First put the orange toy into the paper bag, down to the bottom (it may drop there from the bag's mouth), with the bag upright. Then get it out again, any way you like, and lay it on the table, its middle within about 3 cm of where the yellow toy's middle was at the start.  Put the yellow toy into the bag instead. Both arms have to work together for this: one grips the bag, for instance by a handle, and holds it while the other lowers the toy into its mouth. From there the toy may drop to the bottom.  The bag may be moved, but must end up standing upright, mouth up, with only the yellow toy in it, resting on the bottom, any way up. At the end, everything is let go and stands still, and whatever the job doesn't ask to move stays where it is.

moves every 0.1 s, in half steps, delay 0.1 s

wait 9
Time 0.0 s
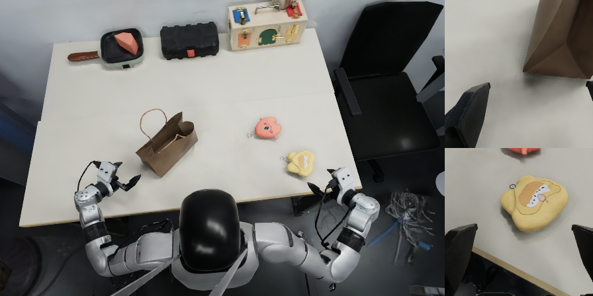C568 R575721314449552569584511553081e569698247 L418730323551550570583491445081e417705250

R491500509505496488495 L502484496503496494460
R482502520510494475495 L505470494507492489460
R467504535520486456495 L511444489512484477473
R458504544525484444495 L515424489517480471492
R453504550528480438495 L517412488519478470500
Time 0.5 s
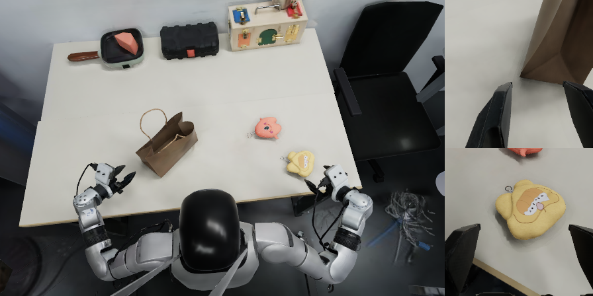C568 R571722319457555571581489558074e569699246 L419724321550541576586485452041e419706247

R451502552530480437495 L517410488519478470500
R451504552530480437495 L521414492519478470500
R449504549530480435495 L524418496519478468500
R451504550530480435495 L533430511517480467500
R449502551530480435495 L540438522515480467500
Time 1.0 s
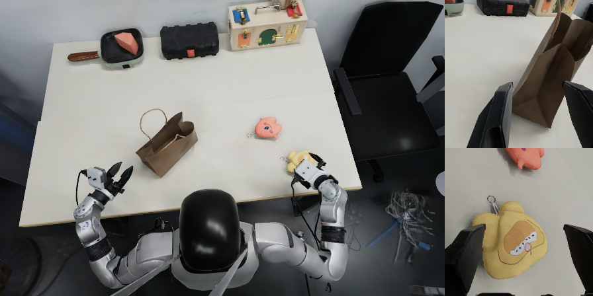C568 R561724330474556579555442560065e568701249 L422706321541517590589471465041e423711244

R449502551530480435500 L547458539513484473500
R451504550528480434500 L552476549508488477500
R447508555528482434500 L549490551506490482500
R442512561528482436500 L548498547503494486500
R434526564521486452500 L541502536501498490500
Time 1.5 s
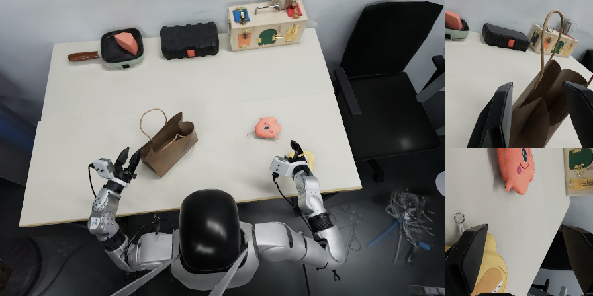C568 R552724341486549586516415550062e569702257 L430698331531503595587460472041e428718252

R434538566513492467500 L535502529501500492500
R449540555506498482500 L525502516
R460538540501500490500 L519502508
R478522520501500494500 L514502501
R487506511 L514500501
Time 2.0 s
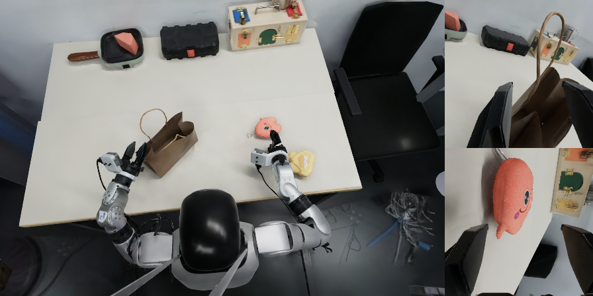C568 R540731353490545589498411545062e564709271 L433698335529501596586457474041e431720257

R496494504 L514500501
R493490505 L514500501
R493488505 L512500501
R493488505 L508500501
R493490505
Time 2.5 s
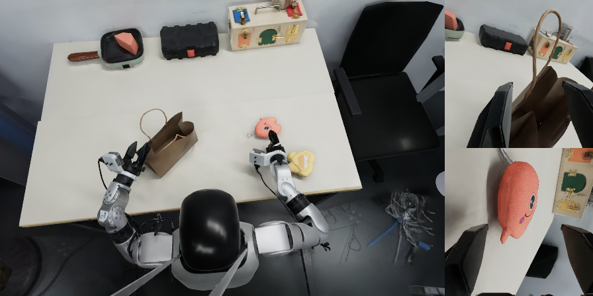C568 R539732353491545589497411545062e563710272 L435699335530501595586457473041e431720257

R496492504
R496496502
hold
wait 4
R502512500 L503498514
R506526501 L505496529
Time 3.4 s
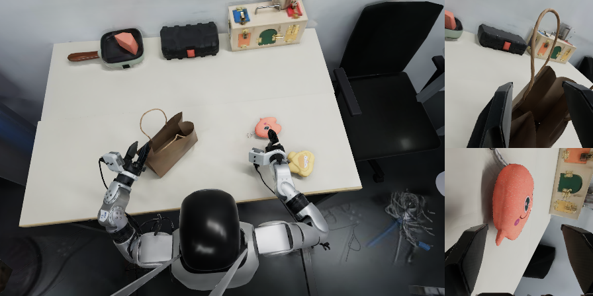C568 R538731354490543590497410543062e563710273 L435698336531501595586457472041e431720258

R512538499 L506498539
R514546497 L502500540
R507532515 L504500541
R501520534 L504500541
R500510546 L500504526
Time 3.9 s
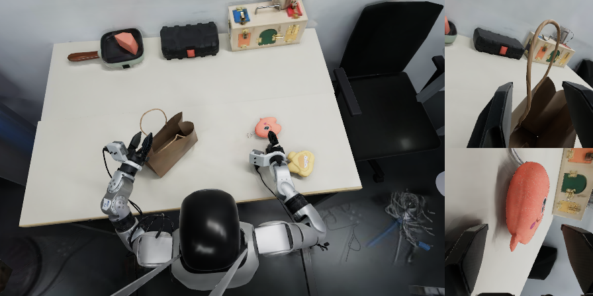C568 R539736356490542590496409542062e562711273 L438696343532500595585456471041e432719264

R502514544 L497506512
R503516536 L494504503
R501514532 L494502501
R503518514496500502495 L494502501
R504518502496500502495 L494502501
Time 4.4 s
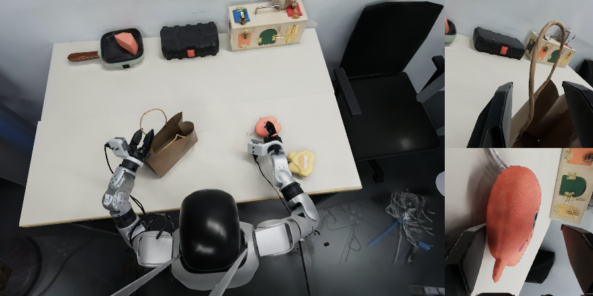C568 R539737366490542590495409542060e558711281 L438697346531501595586456472041e432719267

R503520494496500502495 L496502502500496502460
R503520492496502502495 L498500502500498502460
R503516494498502502495 L500500500500498500474
R504512496496502502495 L502498500500500500494
R504512496496502502495
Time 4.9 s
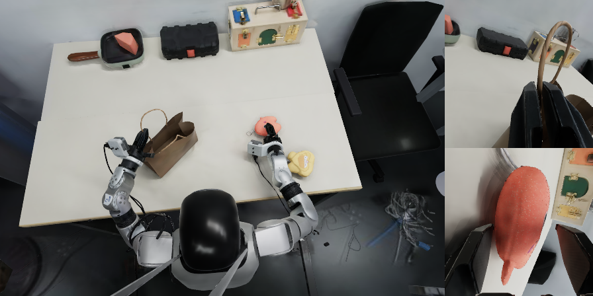C568 R539739365490542590495409542051e558712281 L437697346530501596586457474003e431719267

R502510496496500502495
R502508496496500502495
R504508498496500502495
R504506498498502500495
R504504498498502500495
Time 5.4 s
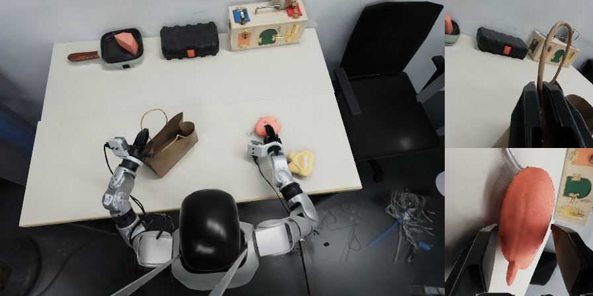C568 R539740365489543590495410543043e558712281 L437697346530502595586457474003e432719267

R502502500500502500495
R500500500500500500495
R498500500500500500495
R498500500500500500495
R500500500500500500495
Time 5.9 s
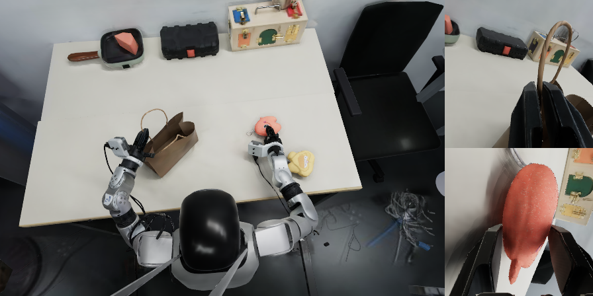C568 R539740365490544589496410544033e558712281 L437697346530501595586457474003e432719267

R498500500500500500495
R498498500500500500495
R500500500500500500495
R498498500500498500495
R498498500500498500495
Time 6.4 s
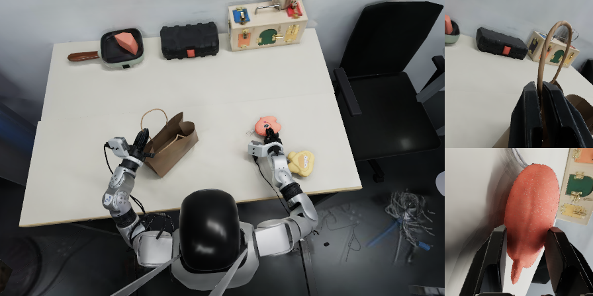C568 R539740365491544589496410544026e558712281 L437697346530501595586457474003e432719267

R500498500502500500495
R502498500502500500495
R502498500500500500495
R500500500500500500495
R502500500500500500507
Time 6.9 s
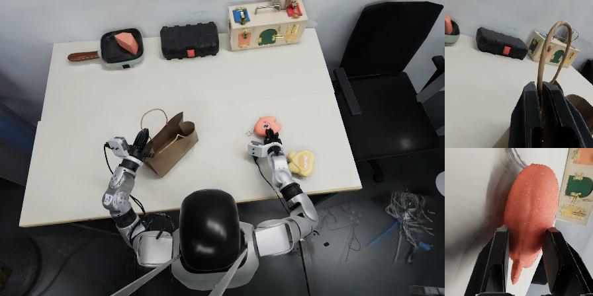C568 R539740365490544589496410544023e558712281 L437697346530501595586457474003e432719267

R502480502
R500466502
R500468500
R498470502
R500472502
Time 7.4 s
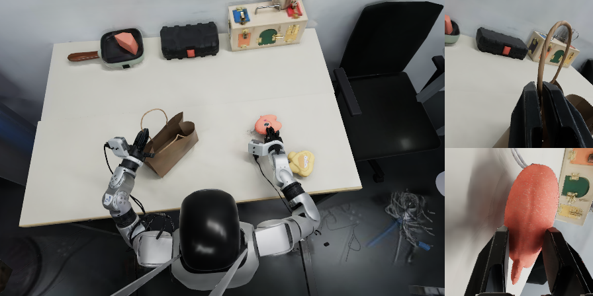C568 R539736364490544589495410544023e559711281 L437697346530501595586457474003e432719267

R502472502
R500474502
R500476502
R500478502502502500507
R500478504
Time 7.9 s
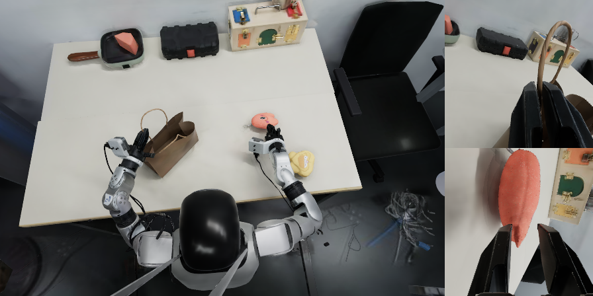C568 R539731364490544589495410544019e560709281 L437697346530501595586457474003e432719267

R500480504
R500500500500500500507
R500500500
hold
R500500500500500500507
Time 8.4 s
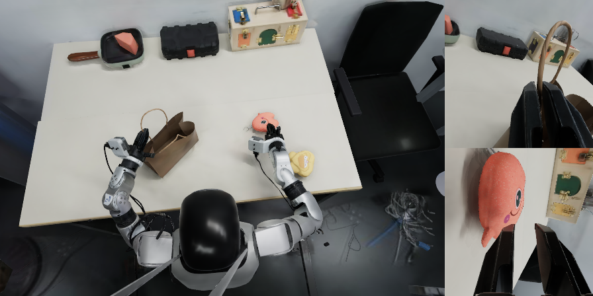C568 R539730364490544589496410544015e560709281 L437697346530501595586457474003e432719267

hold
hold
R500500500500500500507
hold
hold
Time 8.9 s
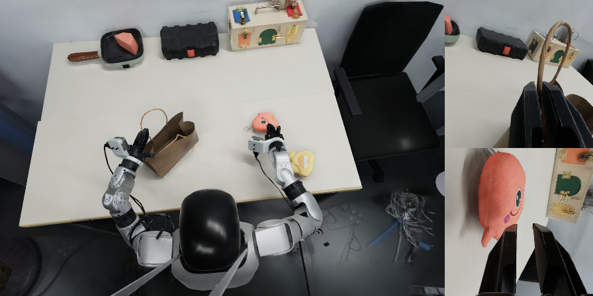C568 R539730364490544589496410544010e560709281 L437697346530501595586457474003e432719267

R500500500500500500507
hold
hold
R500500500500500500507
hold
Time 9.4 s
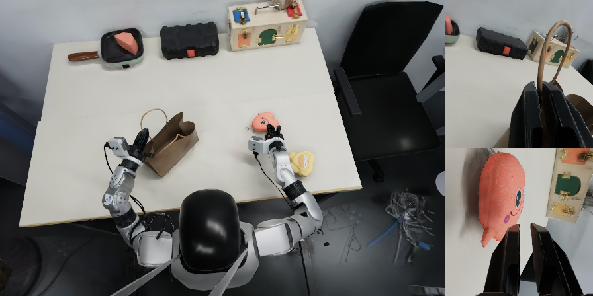C568 R539730364490544589496410544007e560709281 L437697346530501595586457474003e432719267

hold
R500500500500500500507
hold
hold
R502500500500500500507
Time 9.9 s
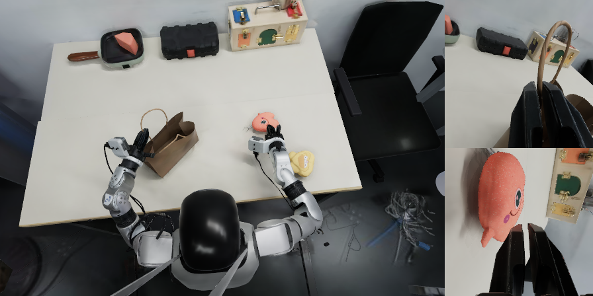C568 R539730364490544589496410544003e560709281 L437697346530501595586457474003e432719267

hold
hold
R502500500500502500507
R502500502
R500504496500502500540
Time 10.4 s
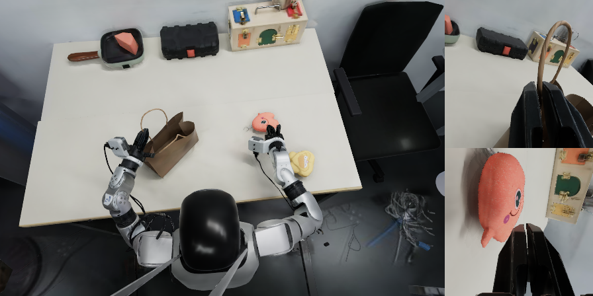C568 R539730364490544589496410544000e560709281 L437697346530501595586457474003e432719267

R497506490500500500540
R497504488500500500540
R495500487502498500528
R495500487502500498516
R497500488502500498505
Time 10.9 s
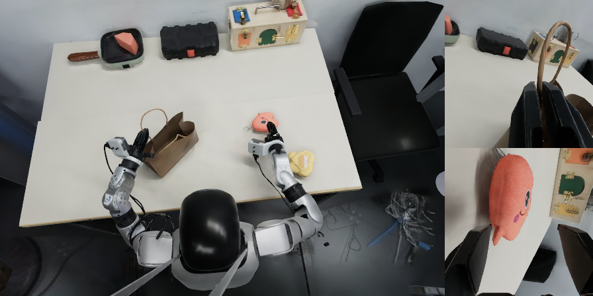C568 R538732362490545589497411545058e560710279 L437697346530501595586457474003e432719267

R497502492
R495508491
R497508494
R496512496
R496514498
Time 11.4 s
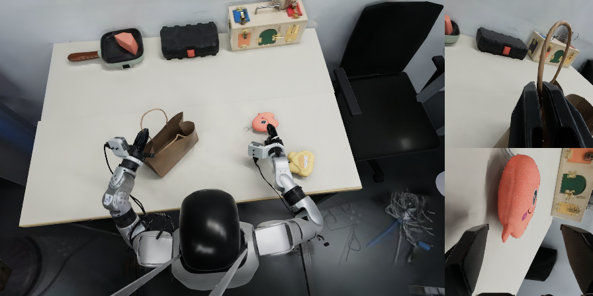C568 R538733360490545589497410544061e560711278 L437697346530501595586457474003e432719267

R498514498
R498516498
R498516500
R498518500
R500516500
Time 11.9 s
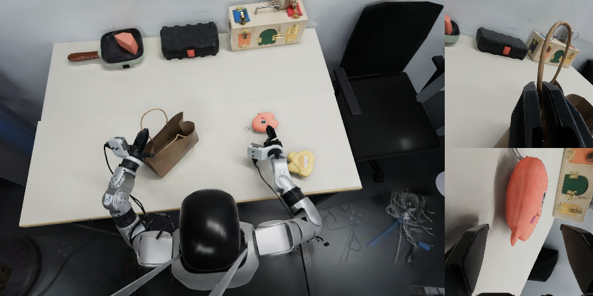C568 R538736360490544589497410544061e560712277 L437697346530501595586457474003e432719267

R498514500
R498514498
R498514498
R498514498
R498516498
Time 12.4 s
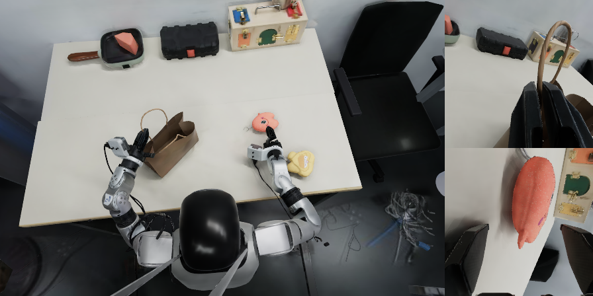C568 R538738360490543590497410543061e559712277 L437697346530501595586457474003e432719267

R498520496
R498520496
R499520494
R499520492494500499500
R500500500500500500500
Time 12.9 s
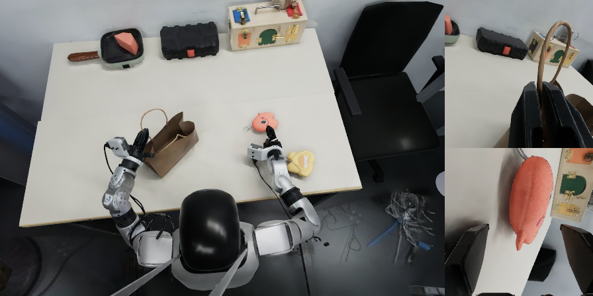C568 R538738361490541591497409541060e559713277 L437697346530501595586457474003e432719267

hold
hold
hold
R495504514496500500500
R491506527492498499500
R491506535494498497500
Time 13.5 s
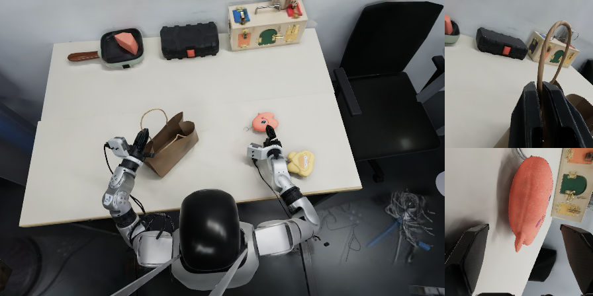C568 R538737364491542590496409542060e558712279 L437697346530501595586457474003e432719267

R493510531
R494508526
R496506520
R495506516
R495504516
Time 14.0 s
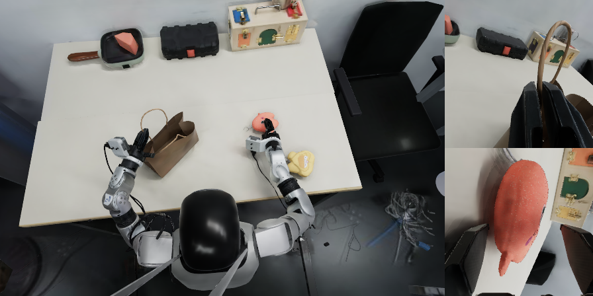C568 R537738369491543590495410543060e555711285 L437697346530501595586457473003e432719267

R495504516
R495506516
R495506512
R495506506
R496506502
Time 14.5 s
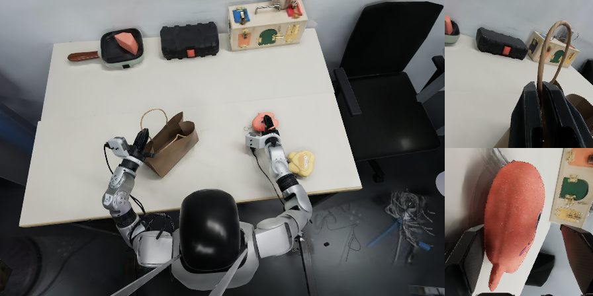C568 R537738372491543590495410543060e554711287 L437697346530501595586457473003e432719267

R494506499
R494506499
R496504500
R496504498
R496504498
